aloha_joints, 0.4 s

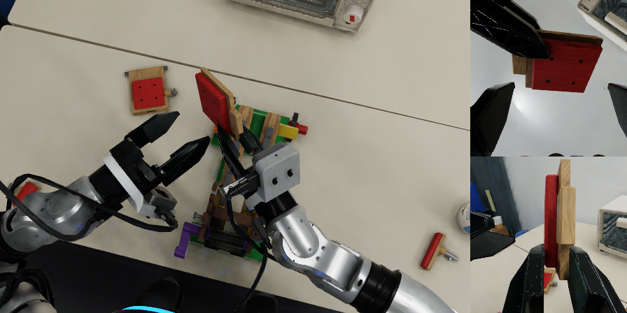R joints -79 -67 62 -35 95 -9 -29, 321 10 260, 72 69 3, 69 -71 -16, 15. L joints -43 66 -3 -40 53 -19 -36, 304 61 271, 79 -60 -6, 47 67 -58, 78. Camera 143 -40 808, 25 6 -97, 23 -97 0
[-0.755, 1.160, -0.055, -0.693, 0.921, -0.337, -0.633, 0.96, -1.374, -1.178, 1.085, -0.618, 1.651, -0.151, -0.504, 0.18]

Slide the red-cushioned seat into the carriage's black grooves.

[-0.628, 1.078, -0.060, -0.745, 1.224, -0.279, -0.543, 0.97, -1.293, -1.137, 0.998, -0.641, 1.743, -0.147, -0.533, 0.00]
